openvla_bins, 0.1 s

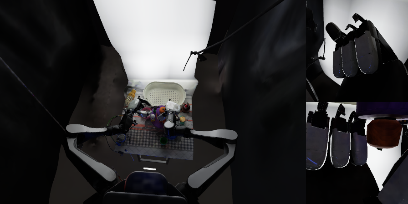R 65 72 1174, -66 -2 75, -52 73 -44, 71, tips 33 120 73, 35 23 80, 22 74 7, 37 72 -7, 50 71 -23. L -21 42 1174, 97 -4 23, -16 -85 50, 37, tips 24 -101 79, 24 -39 81, 19 -76 9, 34 -74 0, 49 -77 -18. Camera 1162, 1 -52 -86

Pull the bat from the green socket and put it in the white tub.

128 128 128 128 128 128 74 128 128 128 128 128 128 128 128 128 128 128 128 128 128 128 133 127 130 129 129 130 88 128 128 128 128 128 128 128 128 128 128 128 128 128 128 128
